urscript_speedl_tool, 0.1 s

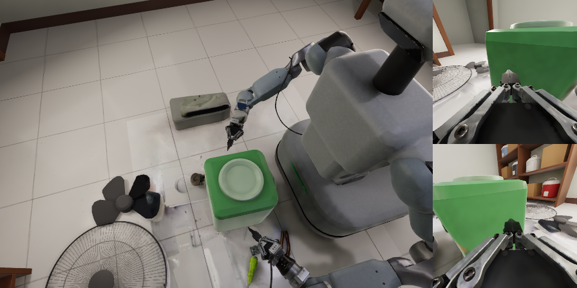R 54 942 515, -34 10 -94, -94 2 34, 0. L 131 938 153, -68 10 72, 72 -2 69, 0. Camera 1218, 0 87 50, 100 0 0

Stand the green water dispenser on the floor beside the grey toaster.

speedl(in_tool([0.011, -0.007, 0.020, 0.12, 0.09, -0.02]), a=5) # right
rq_move(255) # right
speedl(in_tool([-0.001, 0.013, 0.006, -0.22, 0.08, 0.10]), a=5) # left
rq_move(255) # left
